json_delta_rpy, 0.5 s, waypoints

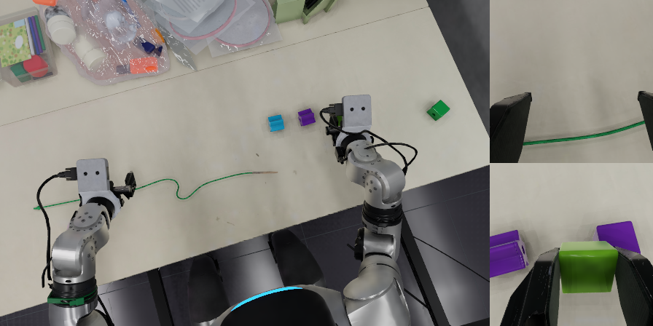R 334 -262 69, 74 -19 -65, -23 -97 2, 29. L 346 214 77, 67 -15 -72, -22 -97 0, 62. Camera 126 11 857, 21 -7 -97, -29 -96 0

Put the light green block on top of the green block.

{"right": {"position": {"x": -47.9, "y": -165.4, "z": 6.5}, "rotation": {"roll": 1.3, "pitch": -2.7, "yaw": -16.6}, "grip": 0.00}, "left": {"position": {"x": 0.1, "y": 0.2, "z": 0.1}, "rotation": {"roll": 0.0, "pitch": 0.0, "yaw": 0.1}, "grip": 0.79}}
